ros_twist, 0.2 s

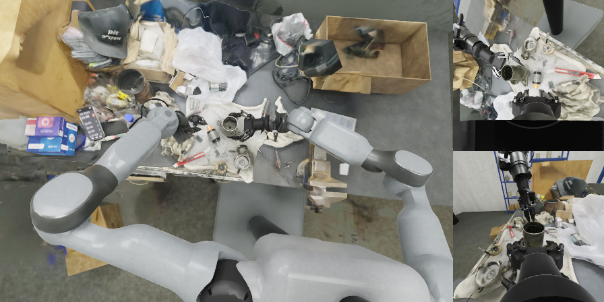R 453 260 85, -7 87 -49, 100 7 0, 89. L 438 366 111, 24 -36 -90, -61 67 -43, 36. Camera 185 239 1065, 17 2 -99, 12 -99 0

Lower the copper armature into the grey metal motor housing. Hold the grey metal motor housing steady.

right_twist: {linear: {x: -0.001, y: 0.000, z: -0.004}, angular: {x: -0.01, y: -0.01, z: 0.01}}
right_gripper: {position: 0.089}
left_twist: {linear: {x: 0.040, y: -0.034, z: -0.127}, angular: {x: 0.33, y: 0.04, z: -0.40}}
left_gripper: {position: 0.036}
